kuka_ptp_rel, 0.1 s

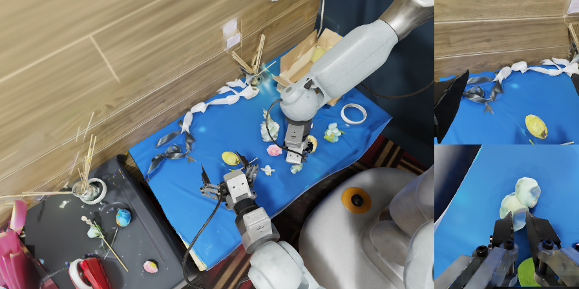R joints -143 -90 87 85 47 -31 -55, 322 87 34, -27 1 -96, 80 56 -22, 13. L joints 102 -56 -72 -134 -47 27 17, 421 341 277, 93 -24 -27, -25 -97 -1, 92. Camera 192 471 897, 38 -22 -90, -61 -79 -6

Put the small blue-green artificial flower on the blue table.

R: PTP_REL {A1 -0.23, A2 -0.05, A3 0.05, A4 -0.23, A5 -0.14, A6 0.00, A7 -0.10}
R: GRIP(0.0)
